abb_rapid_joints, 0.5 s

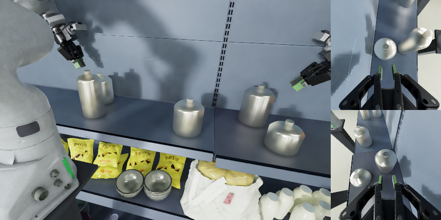R joints 77 -43 -86 -147 -1 145 -90, 465 -306 187, 12 67 -74, 99 -14 3, 35. L joints -75 -53 98 -115 28 108 92, 467 595 182, -2 -49 -87, -99 -11 8, 35. Camera -234 19 379, 87 20 -46, 24 -97 3
T_ROB_R: MoveAbsJ [76.6,-42.6,-86.5,-147.4,-0.8,145.4,-90.4], vmax, fine, tool0;
T_ROB_R: g_MoveTo 35.3;
T_ROB_L: MoveAbsJ [-74.8,-53.4,98.0,-115.4,28.0,107.6,92.3], vmax, fine, tool0;
T_ROB_L: g_MoveTo 35.2;

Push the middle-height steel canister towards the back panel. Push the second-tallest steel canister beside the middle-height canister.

T_ROB_R: MoveAbsJ [76.7,-47.2,-87.1,-147.5,0.5,145.0,-92.3], vmax, fine, tool0;
T_ROB_R: g_MoveTo 35.0;
T_ROB_L: MoveAbsJ [-74.0,-53.2,97.7,-116.0,29.1,108.3,92.3], vmax, fine, tool0;
T_ROB_L: g_MoveTo 35.3;
